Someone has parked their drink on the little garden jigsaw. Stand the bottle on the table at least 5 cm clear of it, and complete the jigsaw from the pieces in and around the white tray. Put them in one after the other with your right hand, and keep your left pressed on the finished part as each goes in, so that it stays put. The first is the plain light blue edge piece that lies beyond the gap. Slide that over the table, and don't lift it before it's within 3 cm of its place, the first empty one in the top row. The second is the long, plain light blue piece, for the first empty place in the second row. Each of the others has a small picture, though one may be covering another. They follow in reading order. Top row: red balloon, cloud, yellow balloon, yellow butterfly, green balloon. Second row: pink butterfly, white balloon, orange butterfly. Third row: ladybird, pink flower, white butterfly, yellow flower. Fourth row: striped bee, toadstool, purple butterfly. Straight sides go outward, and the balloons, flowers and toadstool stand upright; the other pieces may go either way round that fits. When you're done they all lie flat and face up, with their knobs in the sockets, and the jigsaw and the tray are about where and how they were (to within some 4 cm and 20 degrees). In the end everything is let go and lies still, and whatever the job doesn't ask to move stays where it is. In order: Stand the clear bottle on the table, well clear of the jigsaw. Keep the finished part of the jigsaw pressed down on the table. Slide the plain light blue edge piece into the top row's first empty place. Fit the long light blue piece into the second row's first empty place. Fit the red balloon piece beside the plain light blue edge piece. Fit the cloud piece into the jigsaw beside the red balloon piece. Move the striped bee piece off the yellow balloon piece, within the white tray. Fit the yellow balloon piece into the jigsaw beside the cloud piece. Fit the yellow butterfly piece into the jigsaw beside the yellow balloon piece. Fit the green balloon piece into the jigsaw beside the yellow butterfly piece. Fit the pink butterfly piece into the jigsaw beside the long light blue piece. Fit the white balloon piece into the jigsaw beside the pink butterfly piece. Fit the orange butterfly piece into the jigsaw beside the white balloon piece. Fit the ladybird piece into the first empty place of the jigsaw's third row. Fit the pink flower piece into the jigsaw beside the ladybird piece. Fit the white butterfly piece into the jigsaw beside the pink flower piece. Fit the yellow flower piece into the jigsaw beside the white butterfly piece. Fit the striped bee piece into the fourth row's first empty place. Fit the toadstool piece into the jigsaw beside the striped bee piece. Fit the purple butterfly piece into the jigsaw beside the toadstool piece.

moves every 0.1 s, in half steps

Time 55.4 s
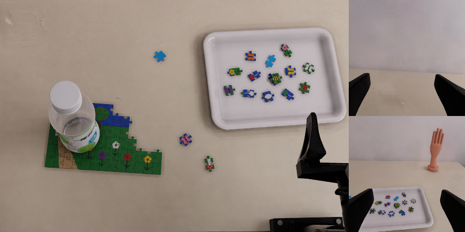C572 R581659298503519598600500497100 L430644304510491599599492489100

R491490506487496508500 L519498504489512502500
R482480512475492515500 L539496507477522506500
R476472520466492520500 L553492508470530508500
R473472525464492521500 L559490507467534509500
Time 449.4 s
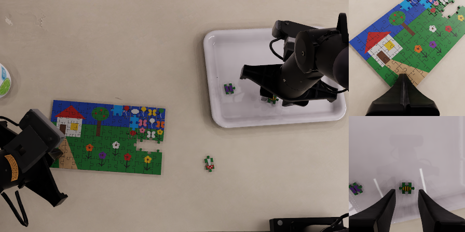C572 R569704319500600499597500474033 L471706294541585532564498423000

R499514502 L491508492
R499514502 L490508493
R499514502 L490508493
R498510499 L490508493
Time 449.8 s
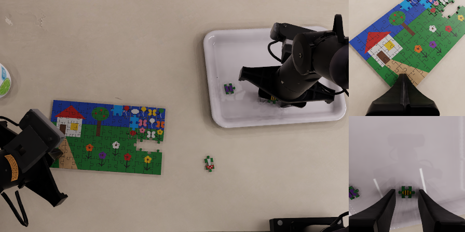C572 R569706319500600499597499474033 L471706294541585532564498423000

R498510499 L491508492
R498510499 L491508492
R497508501 L490508493
R497506501 L490508493
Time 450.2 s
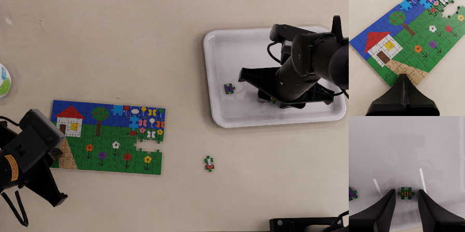C572 R569707319500600499597499474033 L471706294541585532564498423000

R497506501 L490508493
R497506501 L491508492
R497506501 L491508492
R499506502 L490508493
R500506500 L490508493
R499504502 L490508493
R499506502 L491508492
R499506502 L491508492
R500504500 L490508493
R500504500 L490508493
R499506502 L490508493
R499506502500498500484 L491508492
R499504502500498500484 L491508492
R503504499498500499491 L490508493
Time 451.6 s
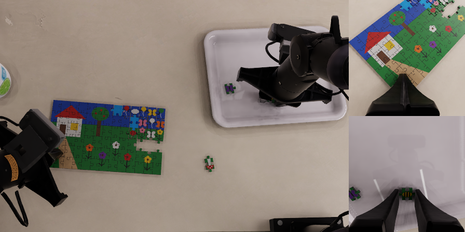C572 R568707320500600500597500475023 L471706294541585532564498423000

R504506498498500499495 L490508493
R504506498498500499495 L490508493
R504506498498500499495 L491508492
R504496498498500499505 L491508492
R504488498 L490508493
R505464496 L490508493
R505440496 L490508493
R503444499 L491508492
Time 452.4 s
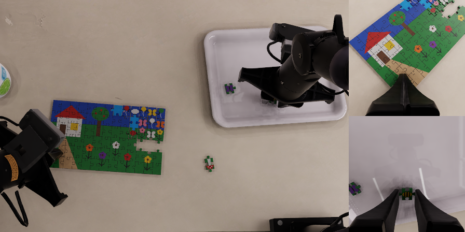C572 R569704319501600498597499475023 L471706294541585532564498423000

R501458506 L491508492
R501474506 L490508493
R503478507 L490508493
R502478508 L490508493
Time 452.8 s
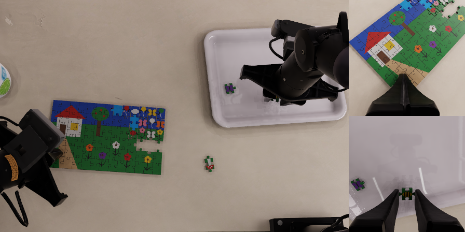C572 R569701319501600499597499476023 L471706294541585532564498423000

R502482508 L491508492
R502490504 L491508492
R502496501 L490508493
L490508493
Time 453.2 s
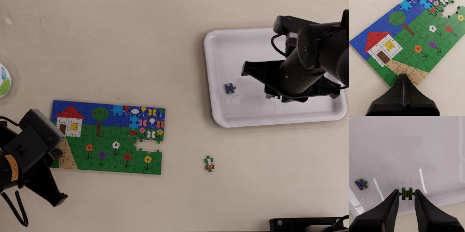C572 R569700320501600499597499475023 L471706294541585532564498423000

L490508493
L491508492
L491508492
L490508493
R485488494500498500500 L490508493
R468476490500496500500 L490508493
R443480480500494500500 L491508492
R423490474499494502500 L491508492
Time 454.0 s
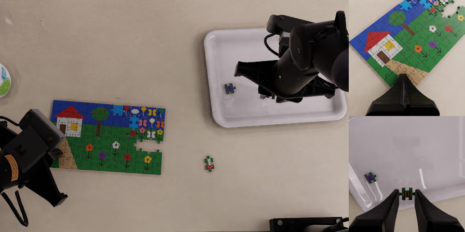C572 R564697318501600500597499477023 L471706294541585532564498423000

R420498471 L490508493
R418502467499496502500 L490508493
R417502465 L490508493
R416502464499496502500 L491508492
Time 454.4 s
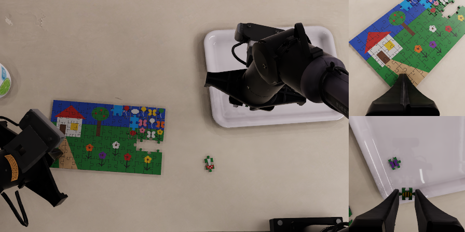C572 R551697314502600501598498480023 L471706294541585532564498423000

R415502465 L491508492
R412500466498498503500 L490508493
R413502467 L490508493
R415506465496498502500 L490508493
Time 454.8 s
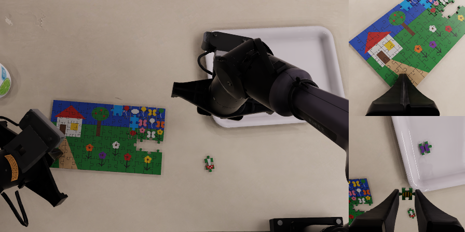C572 R537695310500600502598500483023 L471706294541585532564498423000

R416508464494498501500 L491508492
R417510462493498500500 L491508492
R417510462494498498500 L490508493
R416510459496498499500 L490508493
